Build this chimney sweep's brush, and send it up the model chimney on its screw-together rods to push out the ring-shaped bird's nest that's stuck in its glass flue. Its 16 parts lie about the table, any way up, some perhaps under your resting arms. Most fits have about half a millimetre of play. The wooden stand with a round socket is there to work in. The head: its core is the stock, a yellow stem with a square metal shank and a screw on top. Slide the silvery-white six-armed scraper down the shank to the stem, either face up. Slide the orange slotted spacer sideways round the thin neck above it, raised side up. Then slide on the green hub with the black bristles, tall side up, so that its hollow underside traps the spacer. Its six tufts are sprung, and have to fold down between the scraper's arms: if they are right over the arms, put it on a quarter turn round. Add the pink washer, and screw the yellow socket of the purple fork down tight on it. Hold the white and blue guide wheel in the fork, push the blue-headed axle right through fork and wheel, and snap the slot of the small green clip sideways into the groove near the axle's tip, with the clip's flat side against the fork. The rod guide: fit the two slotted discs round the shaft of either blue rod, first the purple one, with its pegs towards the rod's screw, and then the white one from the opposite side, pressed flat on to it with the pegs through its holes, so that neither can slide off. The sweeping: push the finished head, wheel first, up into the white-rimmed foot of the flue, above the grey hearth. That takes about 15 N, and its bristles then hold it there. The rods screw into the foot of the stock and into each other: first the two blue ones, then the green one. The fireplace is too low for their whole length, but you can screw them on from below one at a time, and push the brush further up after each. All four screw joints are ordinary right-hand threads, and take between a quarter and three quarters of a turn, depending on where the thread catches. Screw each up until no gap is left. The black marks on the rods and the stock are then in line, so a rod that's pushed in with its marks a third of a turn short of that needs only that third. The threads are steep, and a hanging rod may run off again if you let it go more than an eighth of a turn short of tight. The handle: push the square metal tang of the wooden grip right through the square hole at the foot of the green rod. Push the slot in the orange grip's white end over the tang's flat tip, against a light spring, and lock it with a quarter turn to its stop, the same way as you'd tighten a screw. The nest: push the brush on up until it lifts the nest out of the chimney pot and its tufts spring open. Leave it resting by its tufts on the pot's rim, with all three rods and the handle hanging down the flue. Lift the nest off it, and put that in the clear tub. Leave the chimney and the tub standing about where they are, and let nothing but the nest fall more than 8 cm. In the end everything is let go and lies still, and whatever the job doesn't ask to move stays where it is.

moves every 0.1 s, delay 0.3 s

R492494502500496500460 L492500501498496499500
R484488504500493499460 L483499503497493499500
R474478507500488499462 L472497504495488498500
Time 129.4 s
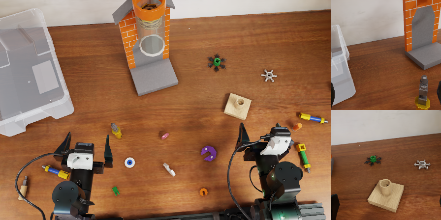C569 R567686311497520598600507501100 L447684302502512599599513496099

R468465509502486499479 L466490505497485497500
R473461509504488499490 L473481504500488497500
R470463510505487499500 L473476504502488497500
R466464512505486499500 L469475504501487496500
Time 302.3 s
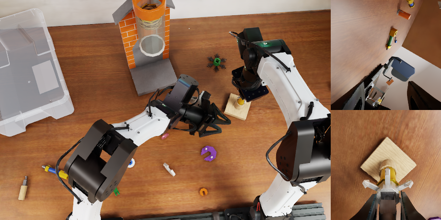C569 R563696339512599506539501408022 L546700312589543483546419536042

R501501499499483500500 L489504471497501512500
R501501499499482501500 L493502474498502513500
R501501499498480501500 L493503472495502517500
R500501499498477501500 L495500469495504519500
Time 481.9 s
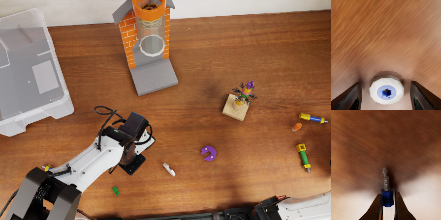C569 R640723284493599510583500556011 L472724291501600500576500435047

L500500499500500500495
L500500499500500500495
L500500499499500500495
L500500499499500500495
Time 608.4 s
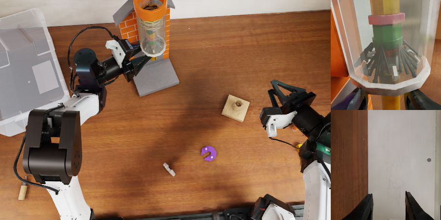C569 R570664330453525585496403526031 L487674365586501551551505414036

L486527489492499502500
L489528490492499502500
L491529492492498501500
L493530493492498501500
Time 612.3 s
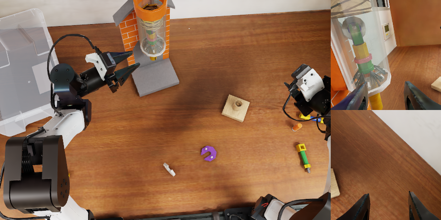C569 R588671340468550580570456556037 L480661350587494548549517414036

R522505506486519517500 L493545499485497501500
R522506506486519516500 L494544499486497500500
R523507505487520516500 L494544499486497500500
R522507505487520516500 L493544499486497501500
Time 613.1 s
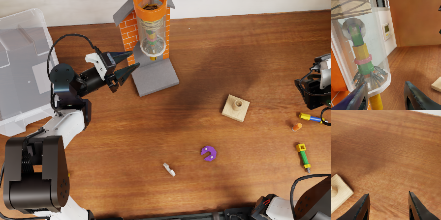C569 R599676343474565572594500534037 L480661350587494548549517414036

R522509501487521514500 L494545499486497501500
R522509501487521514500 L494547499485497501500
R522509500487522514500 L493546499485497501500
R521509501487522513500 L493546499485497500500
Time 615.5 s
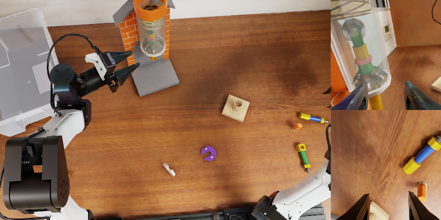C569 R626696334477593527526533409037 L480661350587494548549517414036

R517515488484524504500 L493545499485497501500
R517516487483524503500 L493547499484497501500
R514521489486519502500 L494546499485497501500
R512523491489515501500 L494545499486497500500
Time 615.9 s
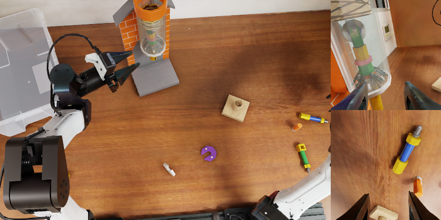C569 R629698331475595518503519402037 L480661350587494548549517414036

R510523493491511500500 L493545499486497500500
R508521493492509500500 L493545499486497501500
R506521494494506500500 L494547500485497501500
R505520494495504500500 L494546499485497501500
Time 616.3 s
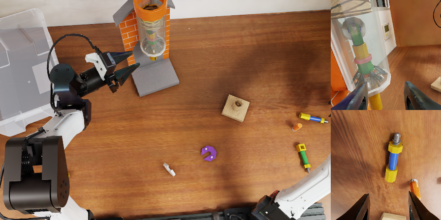C569 R632703328474596511484507401037 L480661350587494548549517414036

R503521493495502500500 L493546499485497500500
R502522493495501501500 L494546499485497500500
R501523492495501501500 L493546499485497501500
R501521493495501501500 L493546499485497501500
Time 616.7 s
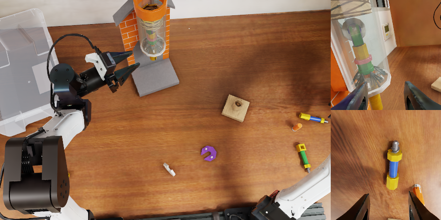C569 R633706329475596510479505402037 L480661350587494548549517414036

R501518492495501501500 L493546499486497501500
R501515493496501500500 L494545499486497500500
R501514493496501500500 L493545499486497500500
R501512493496501501500 L494546499485497501500
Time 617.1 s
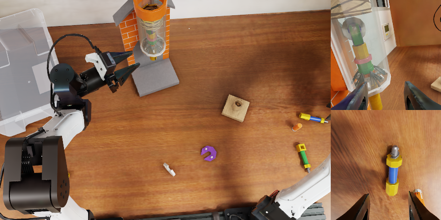C569 R633709328475596510479504402037 L480661350587494548549516414036

R502510493496501500500 L494547500484497501500
R502510494496501500500 L493547500485497501500
R502510494496501500500 L493545499486497500500
R502510494496501500500 L493545499486497500500
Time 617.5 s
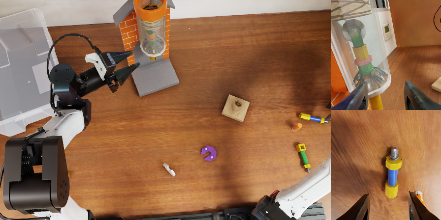C569 R633710328475596510479504402037 L480661350587494548549516414036

R502510494496500500500 L493545499486497501500
R502510494496500500500 L494547500485497501500
R501509494496500500500 L494547499485497501500
R501508495497500500500 L493546500485497500500
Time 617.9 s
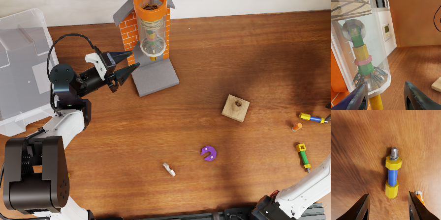C569 R633710328475596510478504402037 L480661350587494548549517414036

R501508495 L493546499485497500500
R501508495 L493546499485497500500
R500508495 L494547500485497501500
R500508495 L494547500485497501500
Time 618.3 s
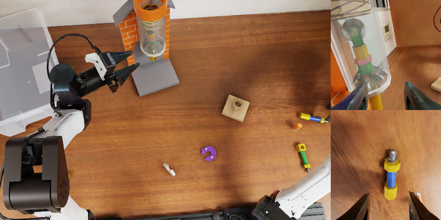C569 R633710328475596509478503402037 L480661350587494548549517414036

R501508495 L493546499485497501500
R501508496 L493546499485497500500
R501507496 L493546499486497500500
R501507496 L494546499486497501500
R501507496 L493547500484497501500
R501508496 L493548500484497500500
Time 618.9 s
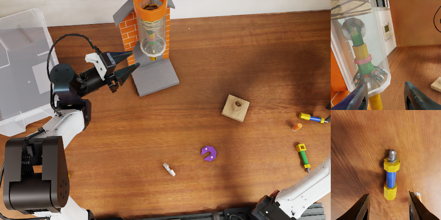C569 R633710328475596509478503402037 L480661350587494548549517414036

R501508496 L494546499485497500500
R501507496 L493545499486497501500
R500506496 L493546500485497501500
R500506496 L494546499485497501500
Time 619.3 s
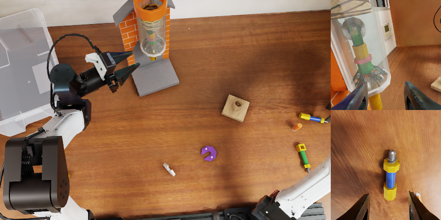C569 R633710328475596508478503402037 L480661350587494548549517414036

R500506496 L494546499485497500500
R500506497 L493545499486497500500
R501506497 L493545499486497501500
R501505497 L494547500485497501500
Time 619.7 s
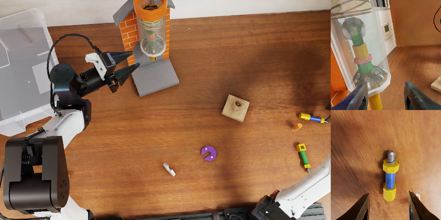C569 R633711328475596508478502402037 L480661350587494548549516414036

R501505498 L494547500485497501500
R500504498 L493546499485497500500
R500504498 L493546499485497500500
R500504498 L493546499485497501500
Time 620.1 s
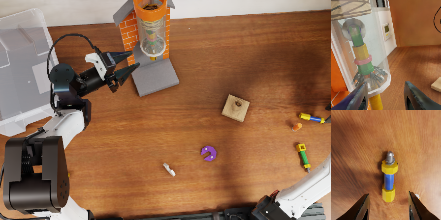C569 R633711327475597507478502402037 L480661350587494548549517414036

R500504498 L493546500485497501500
R500504498 L494546499485497501500
R500504499 L494545499486497500500
R500503499 L493545499486497500500
L493545499486497501500
L494547500485497501500
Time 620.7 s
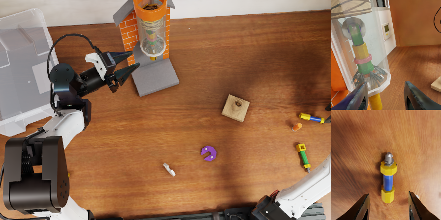C569 R633712327475597507478501402037 L480661350587494548549516414036

L500500500500500500500
hold
L499505501
L497524504491499500500
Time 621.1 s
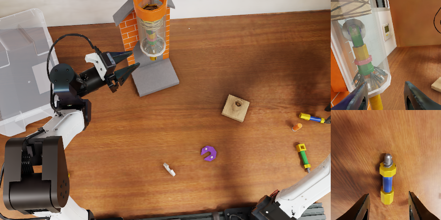C569 R633712327475597506478501402037 L480660350587494548548518414036

L497536507488498500500
L497535507488498500500
L497535507488498500500
L497535507488498500500
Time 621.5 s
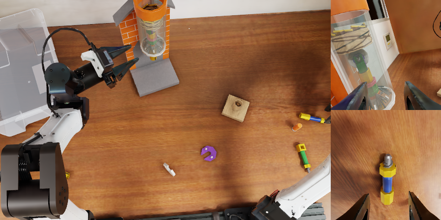C569 R633712327475597506478501402037 L480652348588489546548526416036

L497535506489498500500
L497534506489498500500
L497534506489498500500
L497535506489498500500
L497535506489498500500
L497535506489499500500
L497535506489498500500
L497534506489498500500
L497534507489498500500
L497535506489498500500
L497534506489498500500
L497535506489498500500
L497535506489498500500
L497534506489498500500
L497534506489498500500
L497535506489498500500
L497535506489498500500
L497535506489499500500
L497535506489499500500
L497535506489498500500
L497534507489498500500
L497534507489498500500
L497535507489498500500
L497534507489498500500
L497534507489498500500
L497534507489498500500
L497534507489498500500
L497534507489498500500
L498532505490499500500
L498526503492499500500
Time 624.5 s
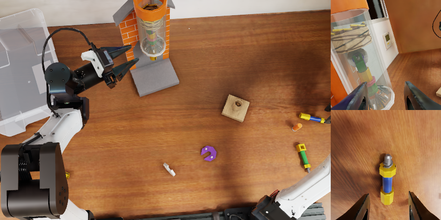C569 R633712327475597506478501402037 L480652348588489546547525416036

L499516501495499500500
L499511500497499500500
L499511500
L499511500497499500500
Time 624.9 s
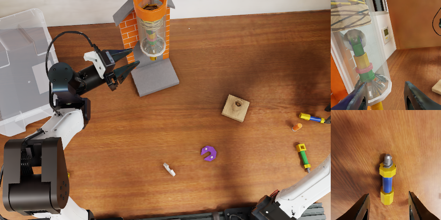C569 R633712327475597506478501402037 L480658349588492547547519414036

L499511500
L499511500
L499511500
L499508501
L499505501
L499502501
L499502501
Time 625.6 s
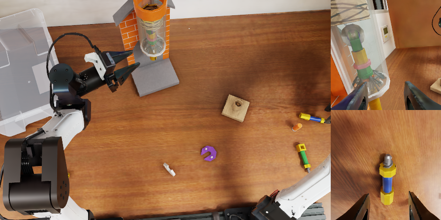C569 R633712327475597506478501402037 L480660349588493547547517414036

hold
hold
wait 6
R502507500500501500500
R504514500
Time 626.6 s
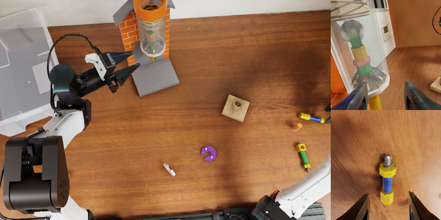C569 R633712327475597506478501402037 L480661349588494547548517414036

R503514499
R501514498499502501500
R502511499
R502510499
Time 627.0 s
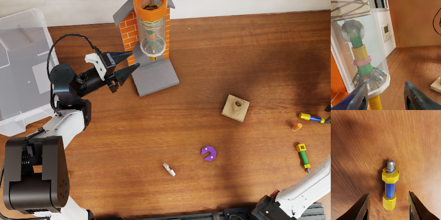C569 R634715327475597507478502402037 L480661349588494548548517414036

R501510499
R500508499
R500507499
R500507500
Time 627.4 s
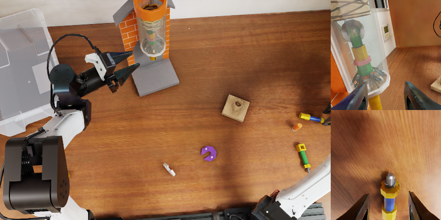C569 R635719327475597507477501403037 L480661349588494548548517414036

R500508500
R499507499
R499504499
hold
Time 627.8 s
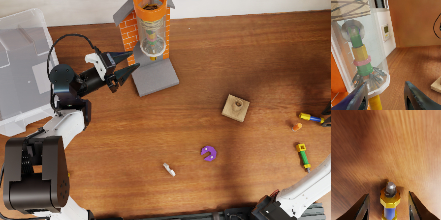C569 R635721327475597507477501403037 L480661349588494548548517414036

hold
hold
R500500500500501501473
R500500500500501501473
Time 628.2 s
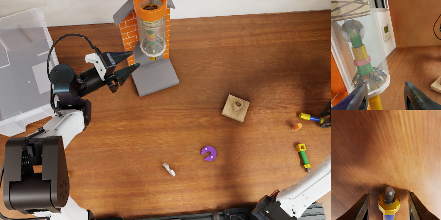C569 R635722327475597507477501403037 L480661349588494548548517414036

R500500500500501500488
R500499501500501500492
R500500500500501500492
R500500500500501500492
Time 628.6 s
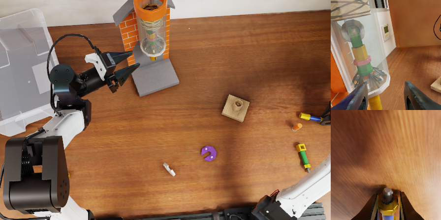C569 R635723327475597507477501403020 L480661349588494548548517414036

hold
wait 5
L504502496501501502500
L512509487503503505500
L522516474507505508500
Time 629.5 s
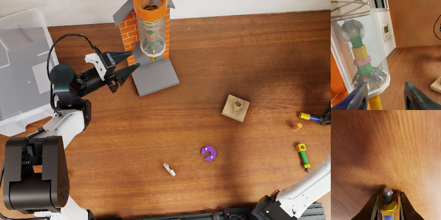C569 R635723327475597507476501403020 L480661349588494548548517414036

L529515463512508511500
L531508459516509512500
L523496467518507510500
L513489480516505506500
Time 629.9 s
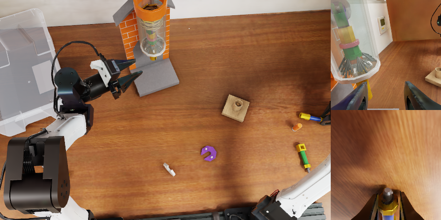C569 R635723327475597507476501403020 L483669345589500546546515412036

L507487490512503503500
L505487493508502501500
L505487493506502501500
L505486494506502500500
